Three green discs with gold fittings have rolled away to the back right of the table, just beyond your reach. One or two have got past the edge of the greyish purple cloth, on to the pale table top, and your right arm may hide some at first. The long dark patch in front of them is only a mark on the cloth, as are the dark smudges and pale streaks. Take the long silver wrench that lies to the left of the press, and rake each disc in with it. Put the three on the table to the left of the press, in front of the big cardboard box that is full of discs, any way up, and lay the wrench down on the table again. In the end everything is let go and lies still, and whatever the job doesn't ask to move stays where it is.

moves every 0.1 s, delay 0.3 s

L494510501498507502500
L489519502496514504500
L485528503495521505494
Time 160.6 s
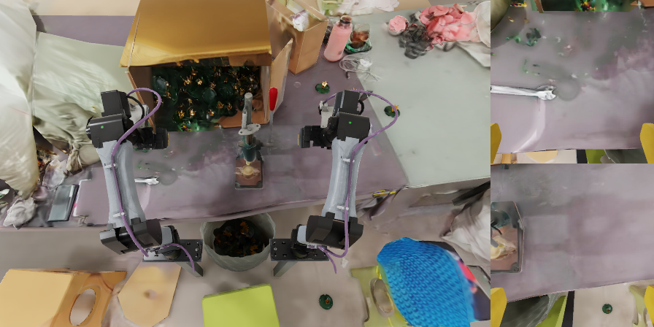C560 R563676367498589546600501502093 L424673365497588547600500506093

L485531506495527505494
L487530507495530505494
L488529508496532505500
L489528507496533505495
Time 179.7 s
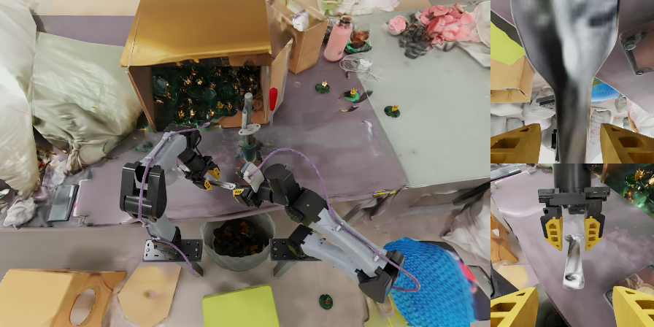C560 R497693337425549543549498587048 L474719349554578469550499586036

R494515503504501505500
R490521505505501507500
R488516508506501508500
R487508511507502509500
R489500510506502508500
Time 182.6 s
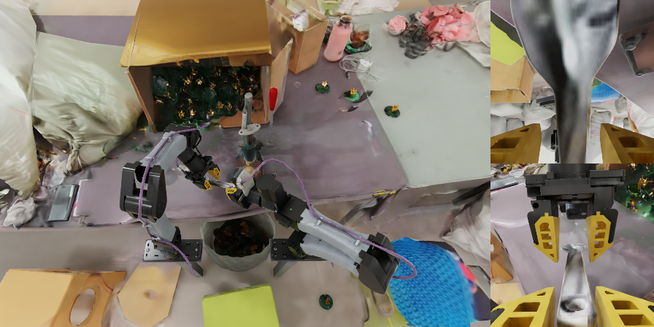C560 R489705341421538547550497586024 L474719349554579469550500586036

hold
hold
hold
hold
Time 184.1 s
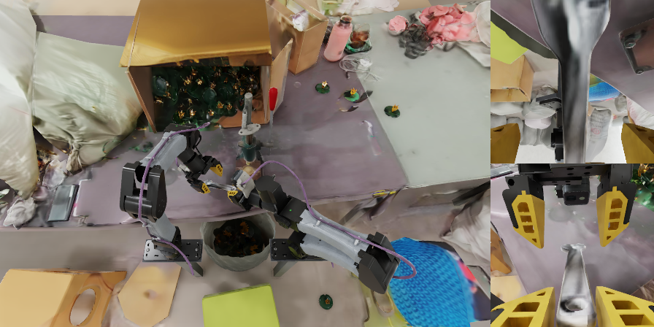C560 R490709341423542547551497586024 L474718349554578469551499586069

R540491487496495495490 L464498508511512519500
R540499483493493493490 L464500506512513522500
R538504480491491492490 L463499507514513523500
R536504479491490493490 L462496509516513523500
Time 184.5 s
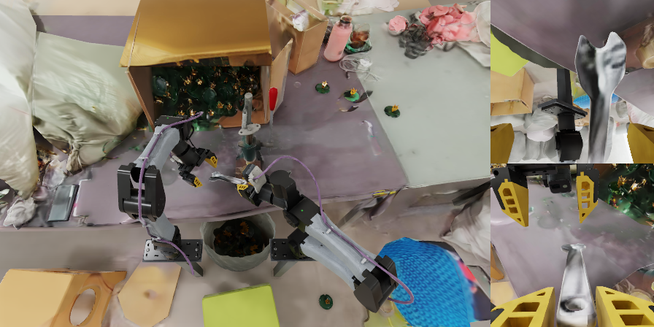C560 R502701344425539553556494583024 L467712354547585475556493583075

R533503477491489495490 L461491510518514522500
R531501476491488498490 L461488511520515521500
R528502477491488500490 L460486512521515521500
R525502478491488502490 L459484513521515520500
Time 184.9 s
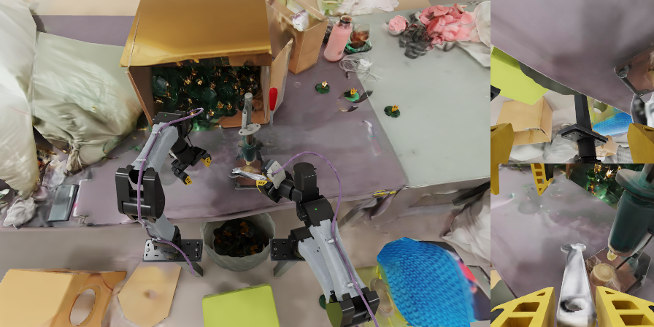C560 R520699346432546557560490579024 L458712356528594481567495574075

R520500478492488505490 L458482515522516519500
R517496479494489508490 L458481518523517518500
R514493483495492510490 L458479519524518517500
R513490486497494512490 L458478522525519516500
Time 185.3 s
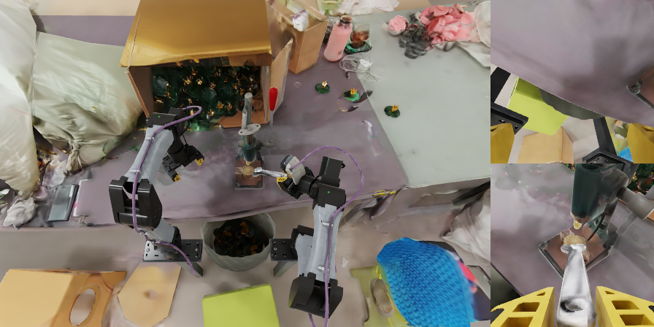C560 R539700349440558556561487578024 L448707356510599495579495561075

R511487491498497514490 L458476522525519515500
R511486496498500516490 L459475522525520514500
R509486502499503519490 L460474522524521513500
R509486506499506520490 L461472522524523513500
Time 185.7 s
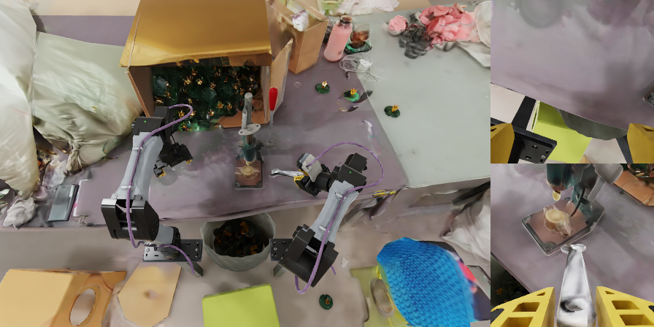C560 R551701351443562555559484579024 L439700357501599510588494548075

R509486510500509522490 L462471522524524512500
R511486516502511521490 L464467523525525510500
R513487522504513522490 L467464524526525509500
R514488526505514523490 L469460526527526509500
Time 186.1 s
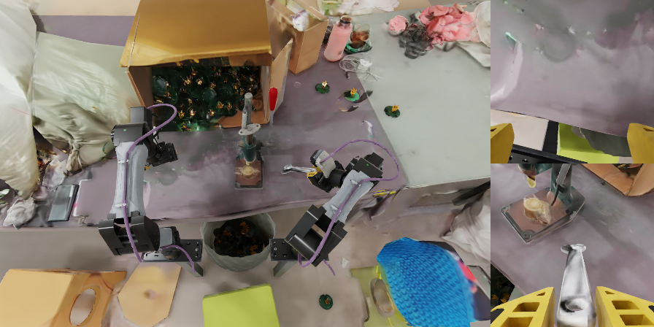C560 R562701355447561558563483576024 L427694358496596526595495530075

R514489529505516524490 L479467525523520509500
R514490531506516524490 L489475522518515508500
R514493531506516524490 L495482520514509507500
R512500531506515525490 L495484518512505506500
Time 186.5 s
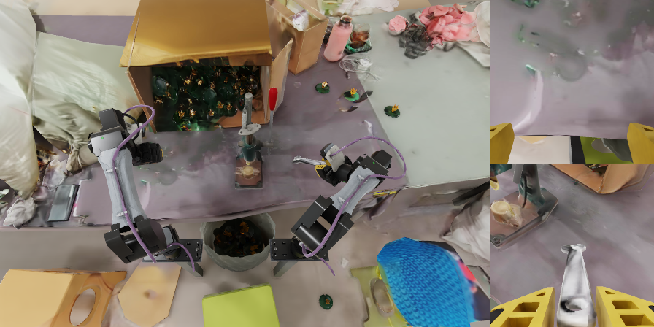C560 R571701364453556568573481566024 L417687359500592540599495512075

R512505530505514525490 L493484518512502505500
R512506531506513523490 L492484518512501505500
R514506532506512520490 L493485516511500505500
R517507532506512518490 L494488514509500504500
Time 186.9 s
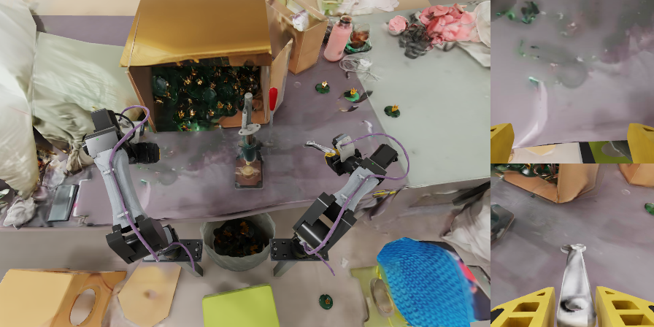C560 R581699375465547581586481548024 L417686360502590543600496504075

R520509532505513516490 L495491510507500503500
R521511532505514514490 L495495507504499502500
R522513531505514512490 L498498504
R524513531505515510490 L499500502
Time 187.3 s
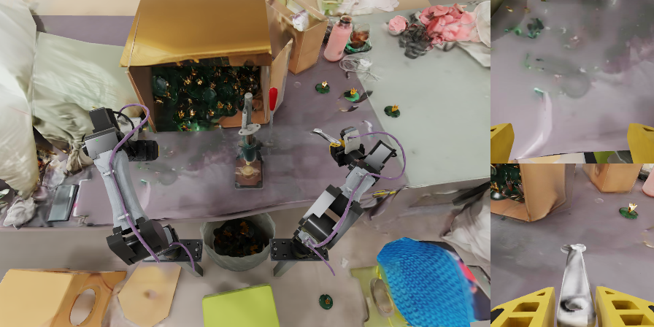C560 R589700386473537589593486534024 L416683363499587549600499503075

R526514531505515509490
R527513530505516508490
R529512531505516507490
R530508532506516505490
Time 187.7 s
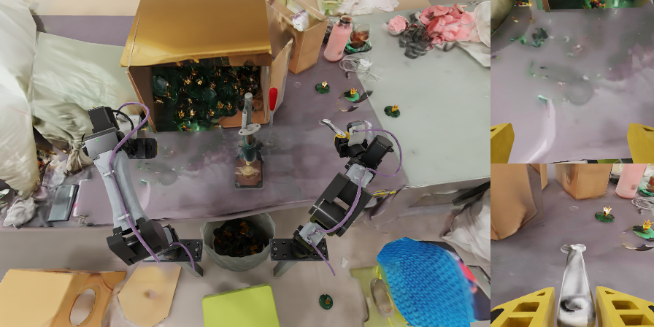C560 R597703397485530594598490519024 L416682364498586552600500503075

R533503534508516503490
R535498535509517501490
R536496535510517501490
R536496534510518500490
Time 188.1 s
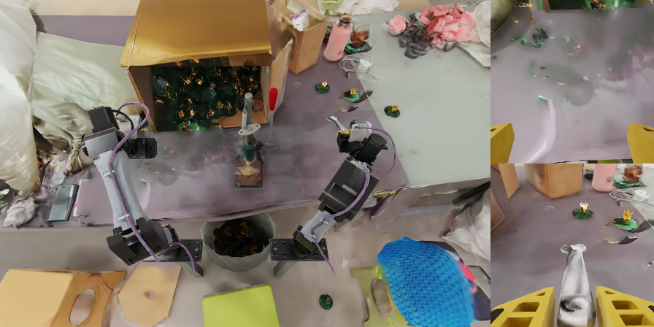C560 R605711406498528596600494504024 L416682364498586552600500503075

R536498533510518500490
R536500532509518500490
R537500532509518500490
R537500531509518500490
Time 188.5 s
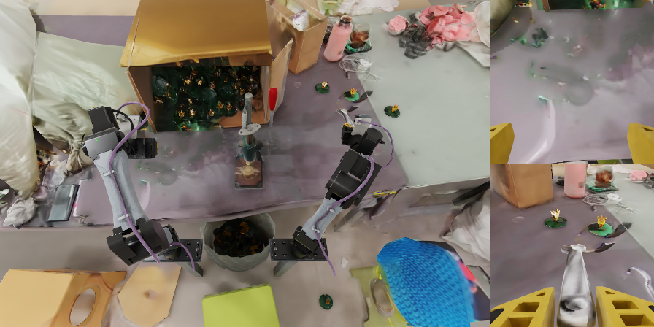C560 R614714417514523596599494488024 L416682364498586552600500503075

R537500531510519499490
R536501530510519499490
R536501530510519499490
R537501529510519499490
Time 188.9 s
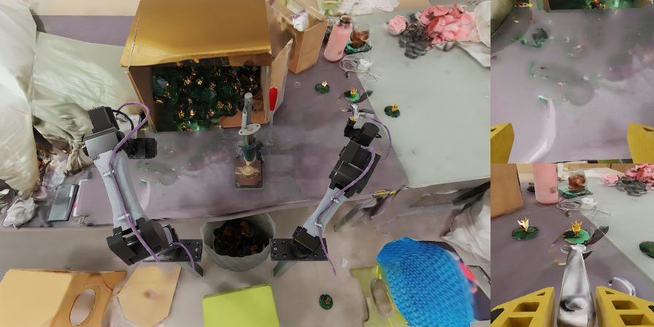C560 R624718427528519594596493472024 L416682364498586551600500503075

R537501528510519499490
R537501526510519499490
R536503526509519499490
R535505526509518500490
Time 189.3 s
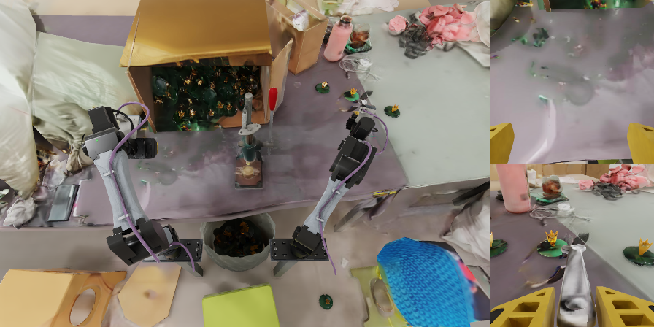C560 R634722438543513589590493457024 L415683364498586551600500503075

R533510526507517501490
R529516523505516502490
R521519515502513503490
R517522511500510504490
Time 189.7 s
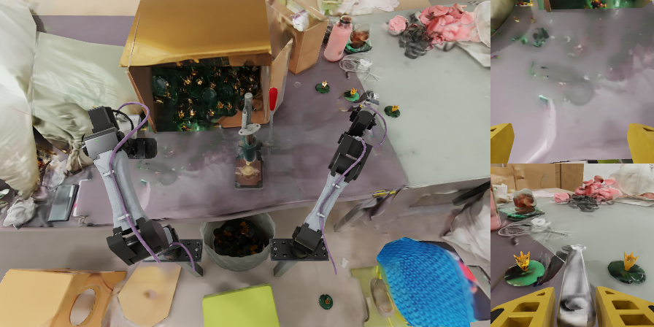C560 R644722448557503582582494443024 L415683364498586551600500503075

R514522510499508505490
R513519511500507504490
R510517509500507504490
R507516508500506504490
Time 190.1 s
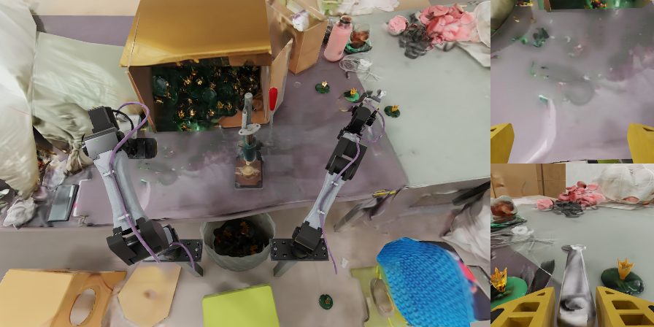C560 R650726454565501576576495436024 L415683364498586551600500503075

R505516507499505504490
R504515506499504504490
R504515505499503504490
R505515505500503503490
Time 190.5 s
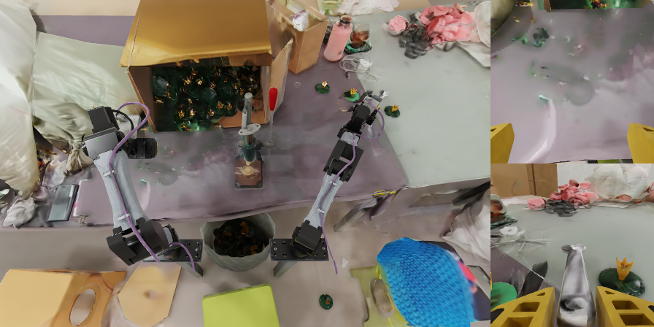C560 R653729457568501573573495432024 L415683364498586551600500503075

R504515505500503503490
R503514503500503503490
R501513501499502504490
R500510500499502504490
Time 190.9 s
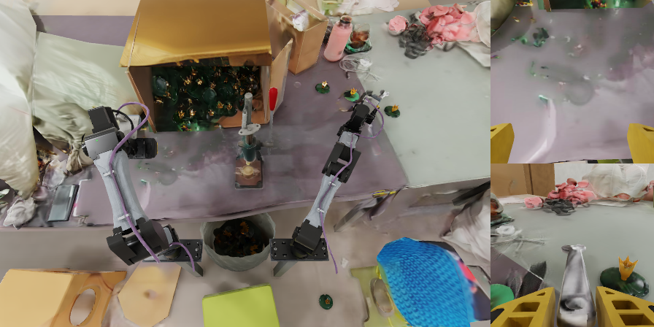C560 R654730459569500572572496431024 L415683364498586551600500503075

R499507500500502503490
R499505500501502503490
R500504500501502503490
R499504501
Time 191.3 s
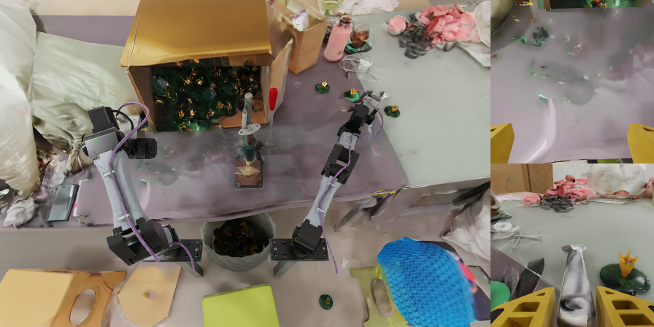C560 R654732459570502572572495430024 L416683364498586551600500503075

R500503500
R500504500
R501504499
R501503499
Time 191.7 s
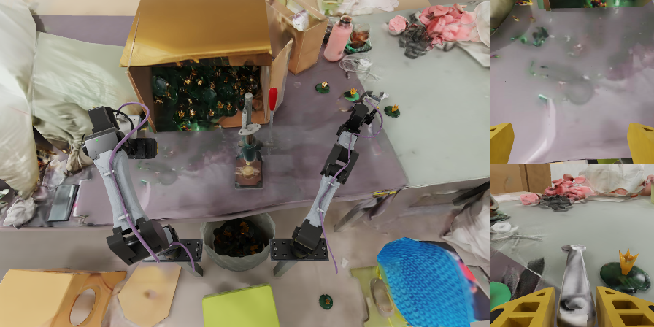C560 R654732459571503571571497429024 L415683364498586551600500503075

hold
hold
hold
hold
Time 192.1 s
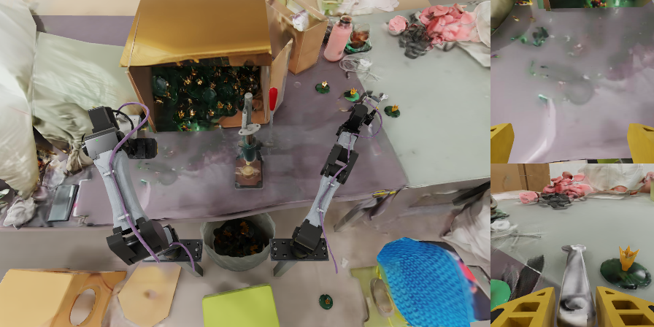C560 R654734459571504570570498429024 L415683364498586551600500503075

R508503492499505501490
R515506484498511502490
R521507479498514502490
R523507476498516502490
R523505474498517501490
R524503472499518501490
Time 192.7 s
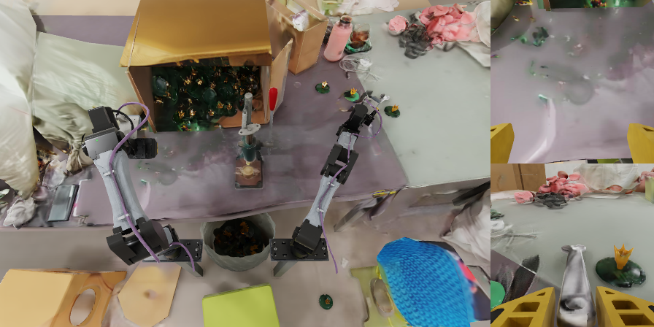C560 R656734457575504566566498425024 L415683364498586551600500503075

R525503469499519501490
R527502466500519501490
R526502464500520500490
R525502463499521500490
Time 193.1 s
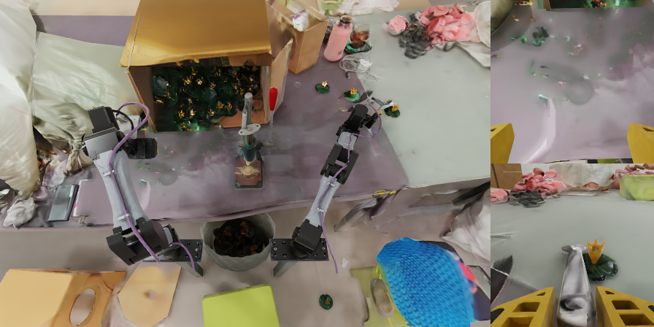C560 R661735451585505553553497415024 L415683364498586551600500503075

R522502463499521500490
R520503463499521501490
R518503463499521501490
R516503462499521501490
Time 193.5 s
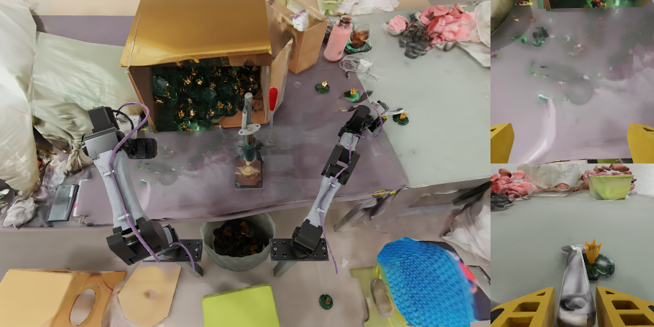C560 R666734443592505538539497408024 L415683364498586551600500503075

R515503461499521501490
R515503461499521501490
R514504460498521501490
R512504460498521501490
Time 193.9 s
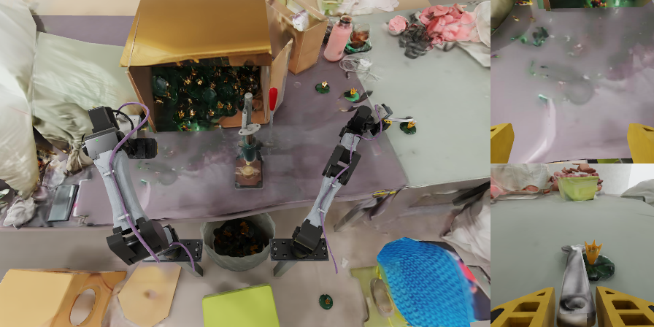C560 R669734435598504521521497402024 L415683364498586551600500503075

R509504469498516501490
R508505470498515501490
R506505473498514501490
R505505474498514502490
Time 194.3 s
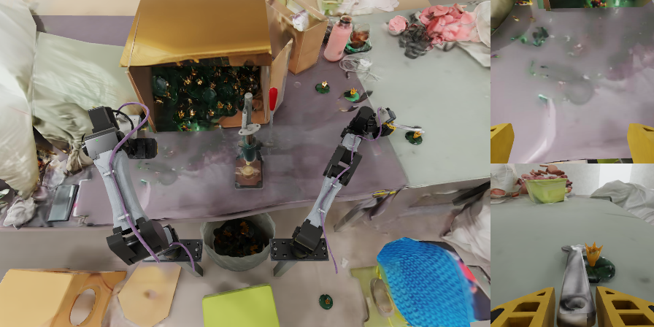C560 R672734426600503504504498400024 L415683364498586551600500503075

R505505478498511502490
R506506479497510502490
R506506481497509502490
R506506480496509502490
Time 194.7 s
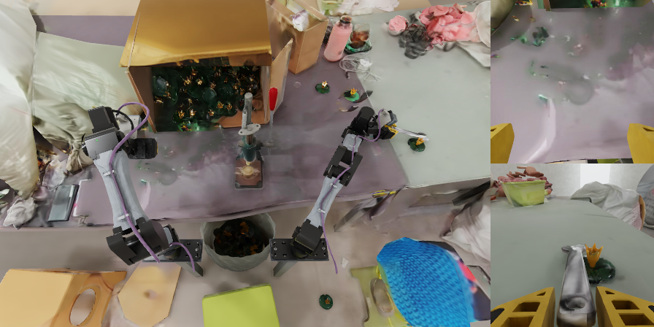C560 R672734422600503493493499400024 L415683364498586551600500503075

R505506481496509502490
R505507481496509503490
R505508482496508503490
R505508485496506503490
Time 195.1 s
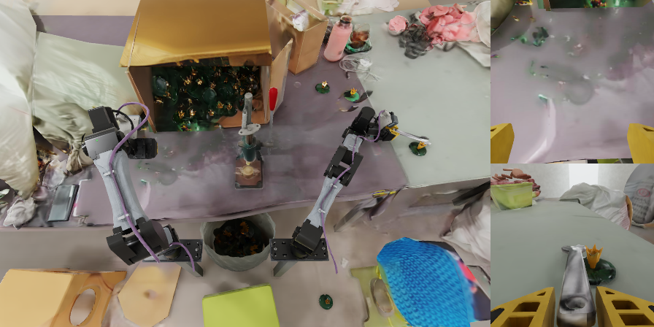C560 R673733418599502487487500401024 L415683364498586551600500503075

R505508488495505503490
R504508490495504503490
R504508491495503503490
R504510492494502504490
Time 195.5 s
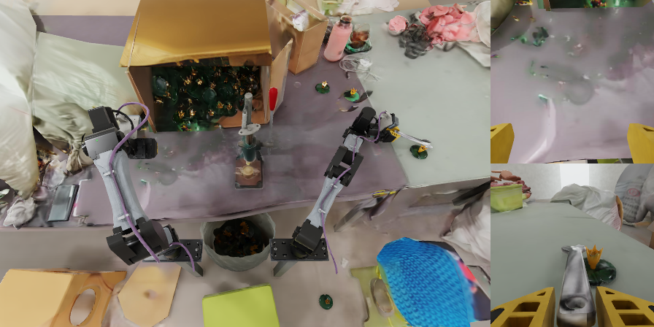C560 R673733416598502482482501402024 L415683364498586551600500503075

R504511492494502504490
R504511493494502504490
R502510494495501503490
R501508496496501503490
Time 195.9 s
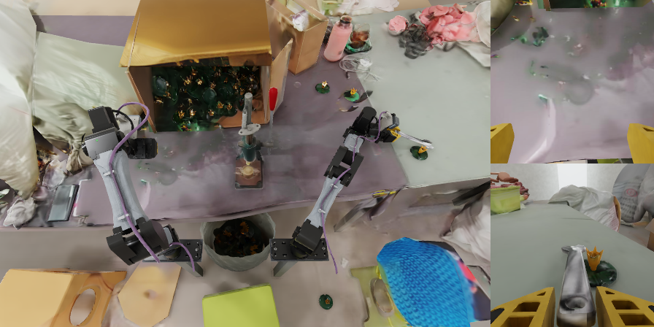C560 R673732415598502481481501402024 L415683364498586551600500503075

R499507499497500502490
R498503501
R498501501
R498501501
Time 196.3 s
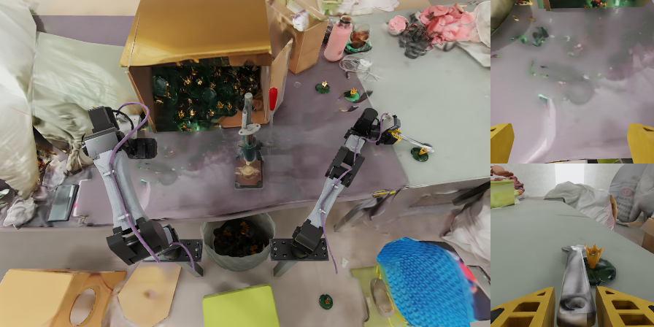C560 R674735414598503480480496402024 L415683364498586551600500503075

R499499501
R499496502
R499495502
R499495502
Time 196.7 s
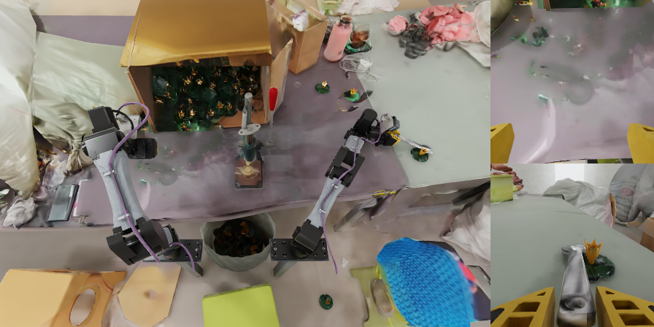C560 R674736413598504479480495402024 L415683364498586551600500503075

R500495501
R501495500
R501495500
R501488507501496498490
R501482514501492496490
R498473524501486494490
R494465532501480492490
R486463538501478492490
R478454544503477492490
R469449549506476491490
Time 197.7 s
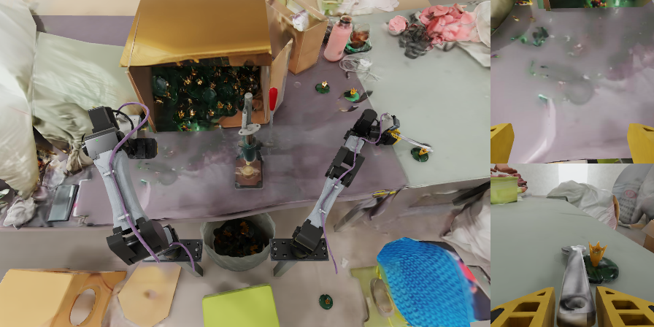C560 R674737415599503485485493401024 L415683364498586551600500503075

R463448550508477491490
R462448547509479491490
R464450542509480491490
R465452538509481491490
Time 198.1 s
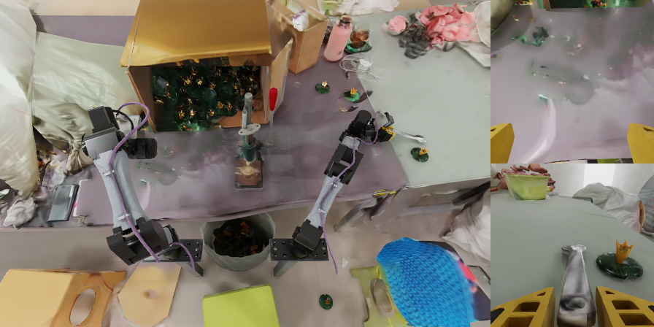C560 R667735425600502503503490401024 L415683364498586551600500503075

R466452536509481491490
R466450537510481491490
R464448538510481492490
R462446539511480492490
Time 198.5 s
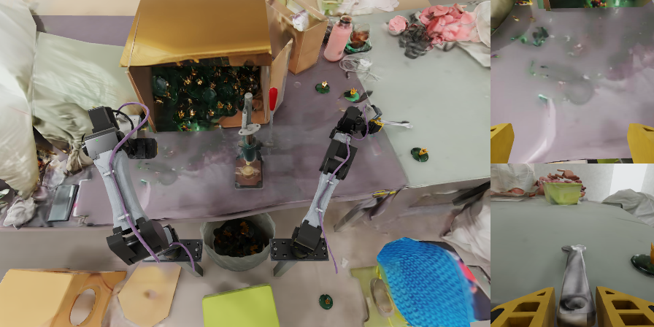C560 R656733435598500519519491402024 L415683364498586551600500503075

R461445539511480491490
R460445539511480491490
R460446537511480491490
R460446537511480492490
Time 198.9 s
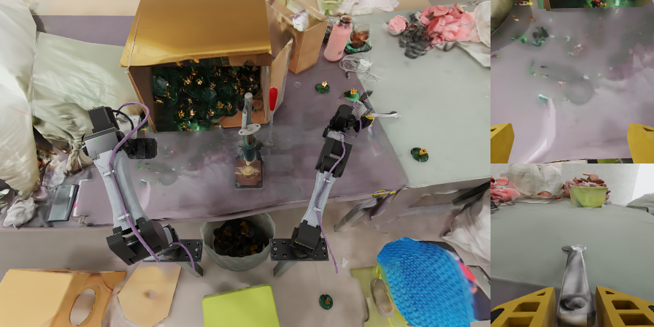C560 R646731444594499533533492406024 L415683364498586551600500503075

R460444537512480492490
R460443537512480492490
R459440537513480491490
R470440529513484492490
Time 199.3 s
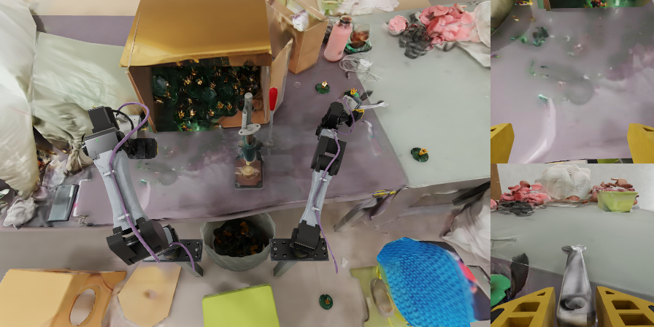C560 R635731453588497547547492412024 L415683364498586551600500503075

R470440529513485492490
R468444530513484492490
R463446534512483492490
R457453537510481493490
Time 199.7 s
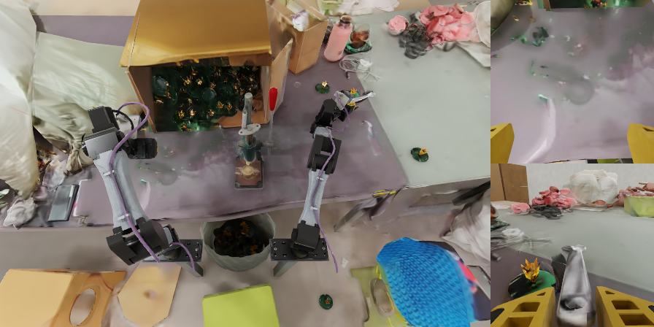C560 R625726462580494559559494419024 L415683364498586551600500503075

R456471537506480494490
R457491535502481495490
R469512527498485498490
R480525520495489500490
